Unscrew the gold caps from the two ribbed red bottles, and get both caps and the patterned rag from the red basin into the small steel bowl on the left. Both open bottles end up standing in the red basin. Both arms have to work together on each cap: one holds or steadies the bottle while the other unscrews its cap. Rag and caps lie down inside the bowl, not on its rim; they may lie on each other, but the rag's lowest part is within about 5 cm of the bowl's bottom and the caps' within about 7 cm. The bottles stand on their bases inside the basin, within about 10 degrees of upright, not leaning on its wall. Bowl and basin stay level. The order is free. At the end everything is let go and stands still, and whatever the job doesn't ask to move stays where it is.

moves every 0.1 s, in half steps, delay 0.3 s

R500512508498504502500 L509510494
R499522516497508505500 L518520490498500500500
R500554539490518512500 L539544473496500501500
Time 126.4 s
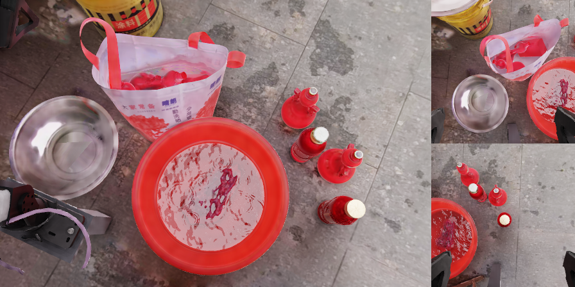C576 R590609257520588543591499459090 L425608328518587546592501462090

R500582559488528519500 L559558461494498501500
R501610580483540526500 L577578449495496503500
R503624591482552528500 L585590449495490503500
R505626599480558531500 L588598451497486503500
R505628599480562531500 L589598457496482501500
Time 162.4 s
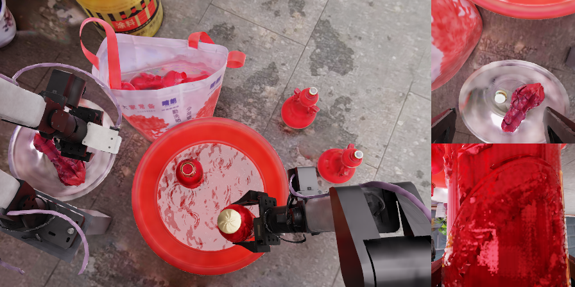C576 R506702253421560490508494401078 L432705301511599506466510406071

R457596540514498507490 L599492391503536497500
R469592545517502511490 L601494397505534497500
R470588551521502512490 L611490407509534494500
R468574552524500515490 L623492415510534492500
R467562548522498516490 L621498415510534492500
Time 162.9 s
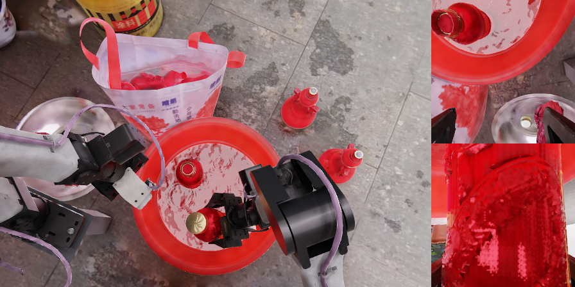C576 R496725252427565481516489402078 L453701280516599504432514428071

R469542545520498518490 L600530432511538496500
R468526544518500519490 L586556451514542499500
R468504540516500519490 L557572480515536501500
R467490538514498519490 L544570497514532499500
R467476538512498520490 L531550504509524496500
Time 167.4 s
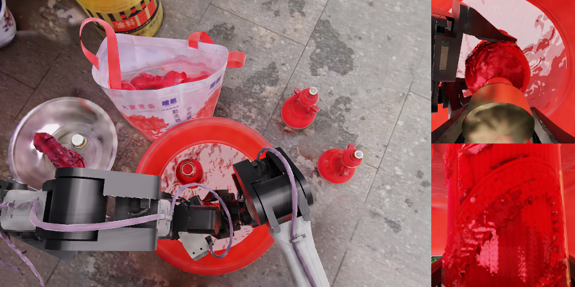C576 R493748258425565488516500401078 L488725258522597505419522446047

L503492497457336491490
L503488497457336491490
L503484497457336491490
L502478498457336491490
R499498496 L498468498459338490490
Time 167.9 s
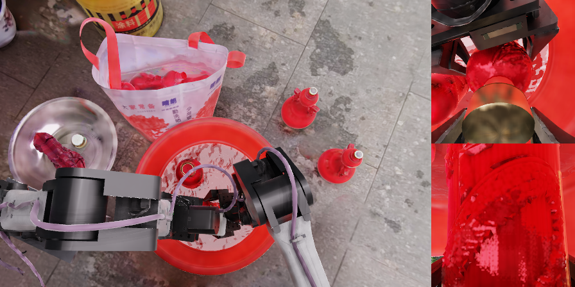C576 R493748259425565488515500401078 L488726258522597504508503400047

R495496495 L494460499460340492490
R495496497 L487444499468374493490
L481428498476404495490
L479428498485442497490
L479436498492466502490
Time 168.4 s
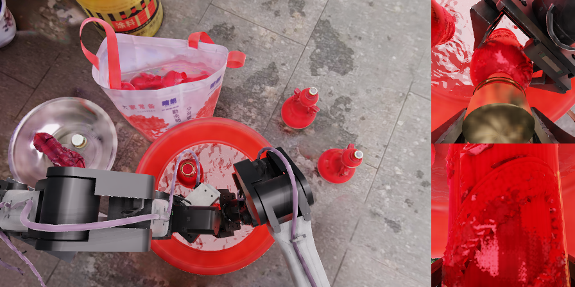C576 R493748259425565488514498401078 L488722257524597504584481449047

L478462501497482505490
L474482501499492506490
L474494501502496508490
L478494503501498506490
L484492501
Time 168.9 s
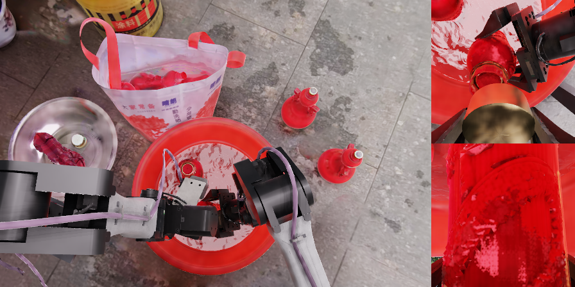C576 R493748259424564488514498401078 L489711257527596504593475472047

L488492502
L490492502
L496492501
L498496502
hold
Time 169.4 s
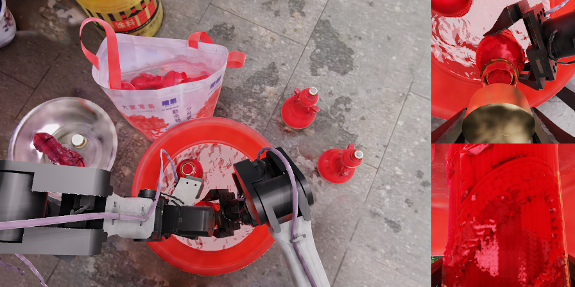C576 R492748259424564488515499401078 L486711257524597504594477474047

hold
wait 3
R502502500499500504490 L484502512502502500490
R502504500498500509490 L470502523502504502490
R504504499496500517490 L436504553504510501490
R503506497494498528490 L416504577504514501490
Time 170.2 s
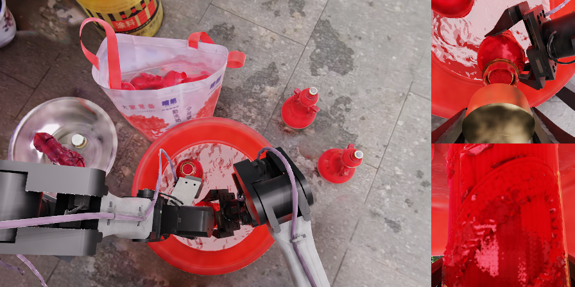C576 R492748259424564488515499401078 L485711257524597504594478474047

R507508494493500532490 L400504595506520499490
R506506491491500537490 L397506593505528497490
R503508487491498533490 L403504592505536495490
R499510486492498530490 L409504593505540493490
R498512488493498524490 L414504596506544491490
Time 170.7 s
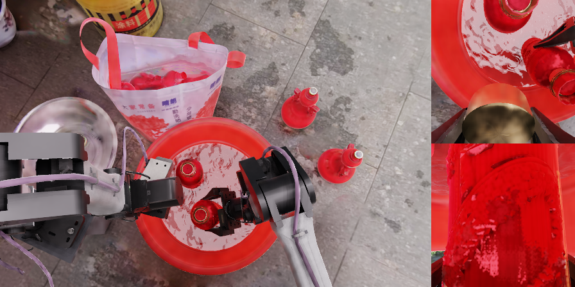C576 R493751260418555488515500401078 L461713272516598507595487473047

R498514488494498518490 L410506597508548490490
R499514488493498514490 L405512594511552494490
R500514490494498511490 L398522589509556496490
R501512487494498509490 L395534584508560498490
R503514487495500505490 L396542586510562498490
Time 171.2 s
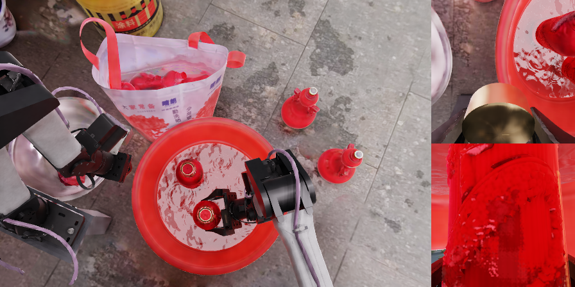C576 R493754260413547487516501401078 L439714291515599508594488469047

R505514487497500503514 L397562573510564500490
R505514487496500501512 L400578560508564500490
R505514487496500501511 L414604539508562500490
R511524483494502493500 L423620533512560499490
R514520481494502489500 L444640524514552497490
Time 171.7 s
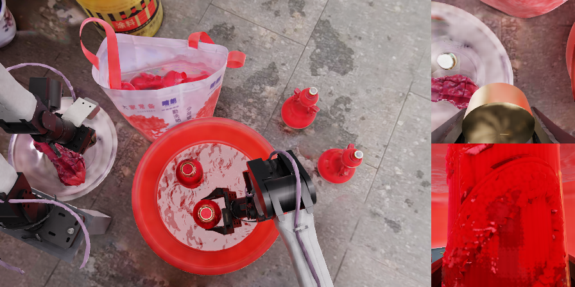C576 R492754261410542486516501401083 L413722311513599511588494452047

R516510480493504487500 L456650524516546497490
R515486483493504487500 L476656523516536497490
R512464491496502489500 L492660520515526495490
R511446504498502488500 L507652513513518493490
R509436514500502490500 L513644505510512492490
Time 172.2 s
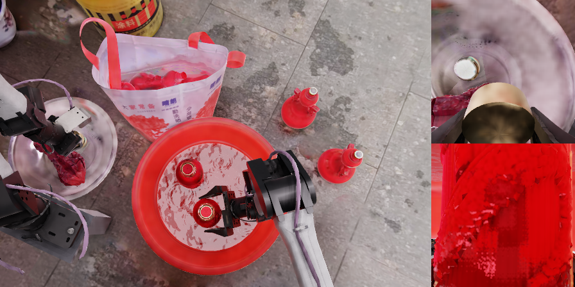C576 R492752259409538485517502401089 L395752315512599508572497431047

R520418516500502492500 L516606501508508490490
R531406512498504490500 L516576497506506491490
R555388511496504491500 L517544494504504491490
R571374516496502493500 L517532494504504489490
R579374514496500493500 L520524488502504489514
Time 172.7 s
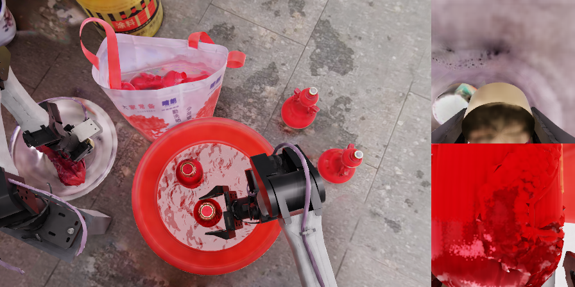C576 R494737259409540485517502401089 L394779318511599511568501426047

R576376502494498493500 L520524488502504489511
R563398478488494492500 L518522488502504489510
R552416466484492493500 L514522491505502493500
R537444463484492491500 L513504493505502493500
R528462467486492491500 L513484493505502493500
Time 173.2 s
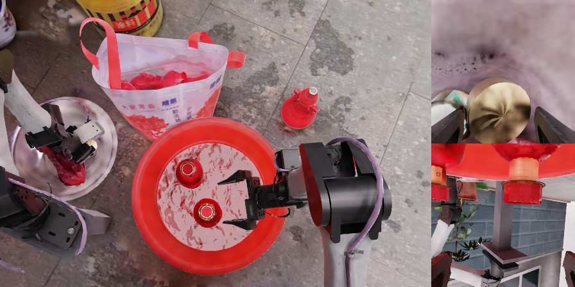C576 R507711267409540491512507401089 L394780317512599510567499426057

R519478475488494490500 L515436493505502493500
R517490482490494490500 L510386500505502493500
R514496487491496488500 L504348518507502494517
R512498491494496489500 L497336535511502496518
R510500492493496487500 L501352526509502496521
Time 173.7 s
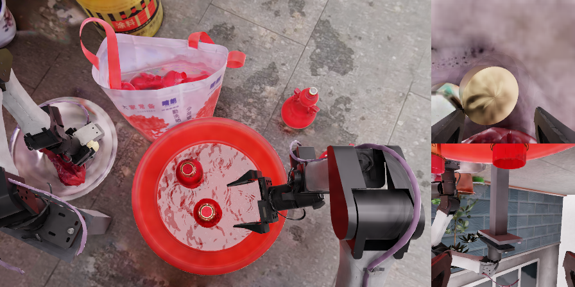C576 R511704263408538488515503401089 L396772313514599508567496426057

R510500492494496489500 L509370506505502493512
R511500496496498489500 L514412491498502490509
R507500496496498493500 L516442486496502489500
R505500497 L517474484496502489500
L516490488496502491500
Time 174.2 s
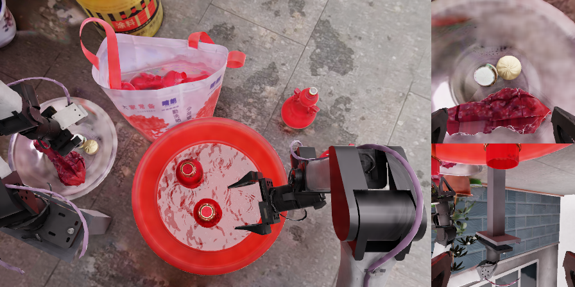C576 R511703263409540486516501401089 L394743319511598515567504426086

L515498493498502490500
L512500498500502492500
L511498502502502491500
L509498502502502491500
L509498502503502493500
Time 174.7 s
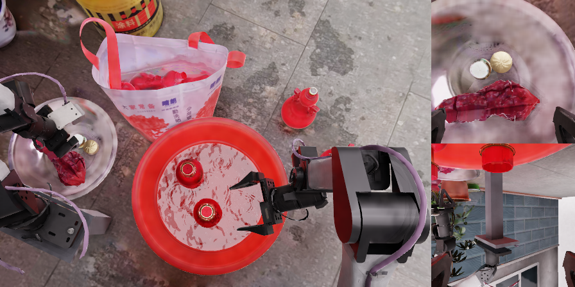C576 R512703262411543484517499401089 L395738317512599511567500426088

L507500503503502493500
L505500503
L503500503
hold
hold
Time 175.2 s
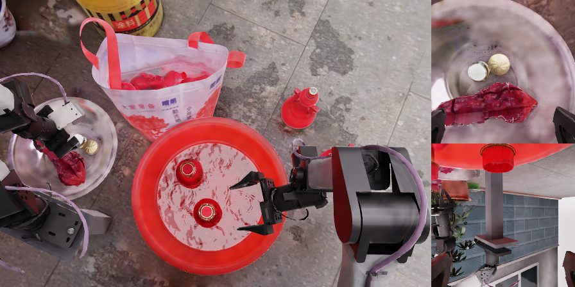C576 R512703262411543484517499401089 L395738317515598512567499426088

hold
hold
hold
hold
hold
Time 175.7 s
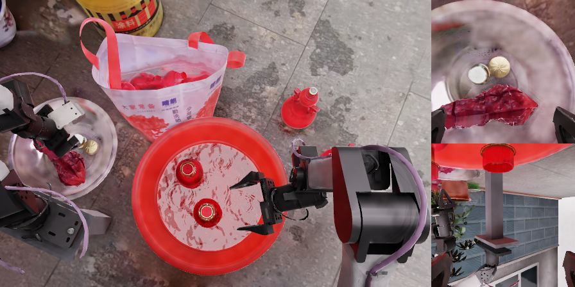C576 R512703262411543484517499401089 L396737317516598513567499425088

hold
hold
hold
hold
hold
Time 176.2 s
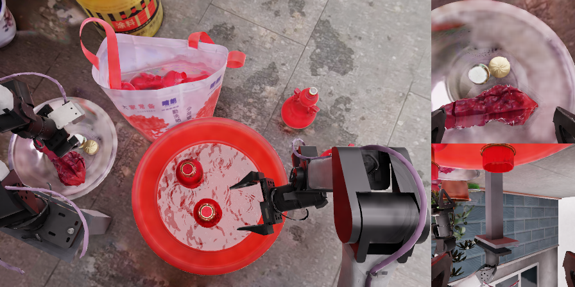C576 R512703262411543484517499401089 L396737317516598513567499425088

hold
hold
hold
hold
hold
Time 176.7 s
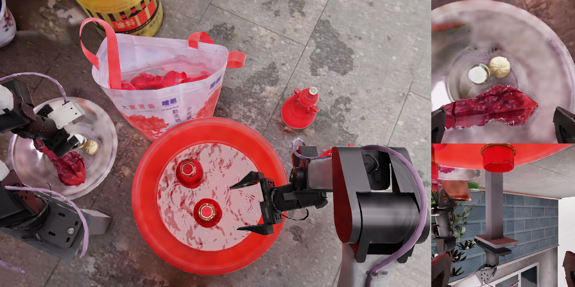C576 R512703262411543484517499401089 L396737317516598513567499425088

done
